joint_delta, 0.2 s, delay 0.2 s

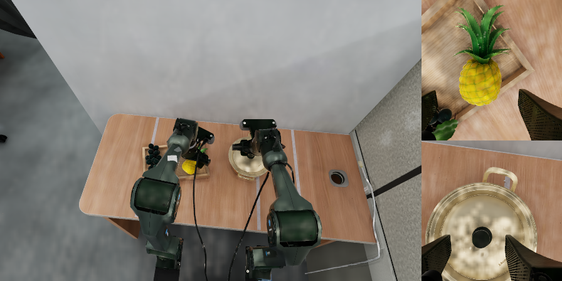R joints 7 89 -65 -2 50 2, 353 -105 132, 35 5 -94, 13 -99 0, 56. L joints -8 96 -65 0 64 18, 303 121 92, 0 0 -100, -42 -91 0, 85. Camera -90 25 931, 50 3 -86, 10 -99 3

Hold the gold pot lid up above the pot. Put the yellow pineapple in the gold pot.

R500523535497435505501 L498535525500444517499
